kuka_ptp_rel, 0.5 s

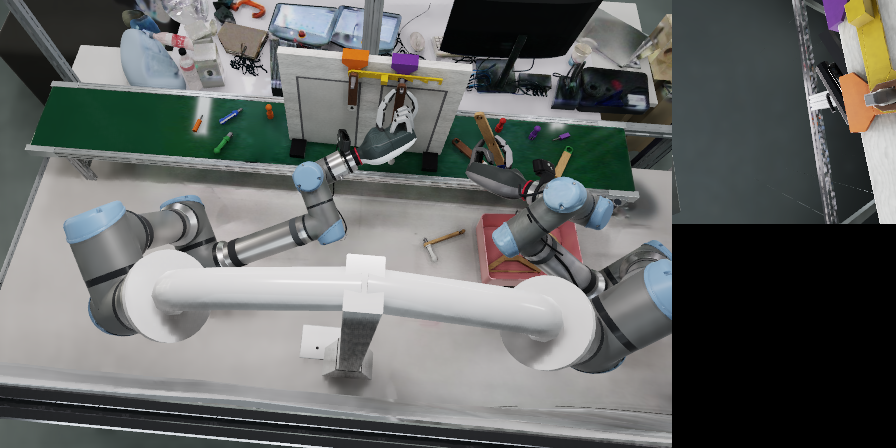R joints 67 -62 142 110 -122 -220, 576 -354 487, 96 -17 -24, 3 87 -50, 25, tips -36 109 199, -34 150 201, -24 122 123, -46 121 109, -64 115 91. L joints -36 -144 -100 10 85 252, 656 -93 569, 91 -4 41, -4 -100 0, 25, tips 40 109 195, 37 149 197, 26 121 119, 47 120 105, 66 113 87. Camera -203 24 1623, 40 3 -92, 8 -100 0

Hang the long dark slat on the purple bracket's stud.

R: GRIP(0.0)
L: PTP_REL {A1 -0.59, A2 -0.35, A3 0.79, A4 -0.20, A5 0.58, A6 -0.13}
L: GRIP(0.0)
